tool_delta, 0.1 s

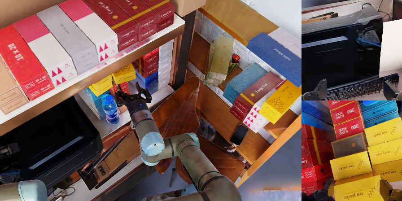R -94 850 634, -35 13 93, -92 -24 -31, 74. L -503 812 319, -22 88 42, -90 -2 -43, 88. Camera 1235, 0 84 55, 100 0 0

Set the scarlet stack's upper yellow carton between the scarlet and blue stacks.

R492501492499495549488
